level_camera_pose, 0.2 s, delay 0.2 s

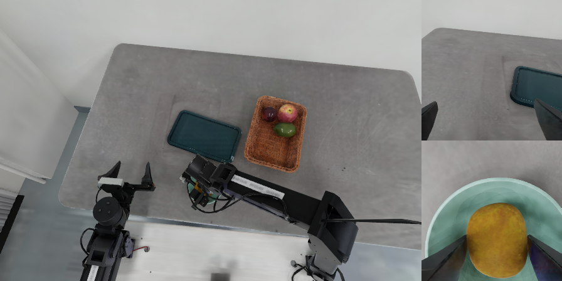R -6 790 178, -20 97 13, 58 0 82, 56. L -235 712 229, 8 22 97, 99 -9 -6, 91. Camera 839, 2 91 41, 100 -2 0
R499697295480597513558500582056 L441678307508522597599491494091

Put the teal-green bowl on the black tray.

R499698295480597514558500581066
